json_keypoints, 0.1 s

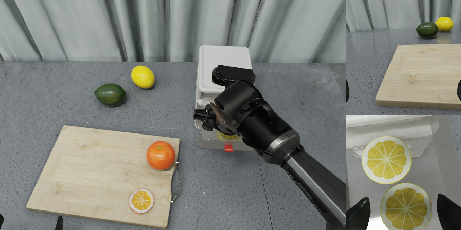R 389 -110 135, 46 -12 -88, -18 -98 4, 63. L 181 289 77, 99 5 -13, 4 -100 -8, 106. Camera 2 4 653, 62 2 -78, 3 -100 0
{"right": {"points": [333.1, -94.8, 240.5, 396.3, -68.7, 133.5, 380.9, -150.5, 136.9]}, "left": {"points": [62.6, 283.9, 93.1, 183.7, 226.5, 72.4, 179.1, 352.5, 82.3]}}

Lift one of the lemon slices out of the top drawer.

{"right": {"points": [335.0, -97.0, 240.5, 396.6, -70.5, 132.6, 381.1, -152.8, 136.1]}}
